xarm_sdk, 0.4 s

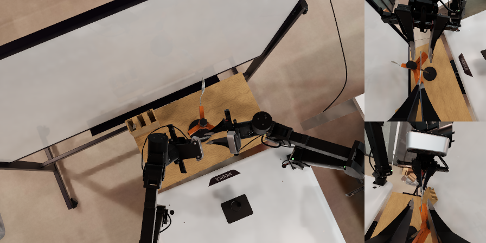R 195 18 249, 18 97 -14, 88 -9 47, 31. L 210 84 237, 17 -74 -65, -93 9 -35, 4. Camera 99 162 1473, 15 -6 -99, -37 -93 0
right.set_servo_cartesian([195.0, 18.2, 248.9, 106.2, -60.6, 155.6])
right.set_gripper_position(296)
left.set_servo_cartesian([210.4, 83.8, 236.7, -151.7, -42.4, -115.7])
left.set_gripper_position(35)

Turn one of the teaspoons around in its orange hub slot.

right.set_servo_cartesian([199.2, 27.4, 247.7, 106.5, -61.3, 154.5])
right.set_gripper_position(287)
left.set_servo_cartesian([210.3, 83.8, 236.6, -151.7, -42.4, -115.7])
left.set_gripper_position(0)
